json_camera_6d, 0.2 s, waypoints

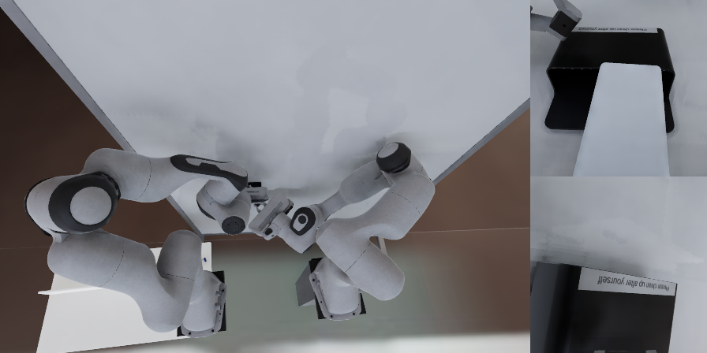R -32 121 1202, -72 -56 40, -67 72 -19, 0. L -90 46 1083, 1 -35 94, -100 5 3, 42. Camera 1289, -2 -46 -89
{"right": {"position": [-0.032, 0.121, 1.202], "rotation": [0.181, 0.399, 0.899, -0.665, 0.723, -0.186], "gripper": 0.000}, "left": {"position": [-0.090, 0.046, 1.083], "rotation": [0.061, 0.934, 0.351, -0.998, 0.054, 0.030], "gripper": 0.042}}

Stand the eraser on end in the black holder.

{"right": {"position": [-0.028, 0.111, 1.204], "rotation": [0.172, 0.411, 0.895, -0.654, 0.727, -0.208], "gripper": 0.000}, "left": {"position": [-0.085, 0.026, 1.094], "rotation": [0.099, 0.912, 0.398, -0.995, 0.079, 0.066], "gripper": 0.000}}
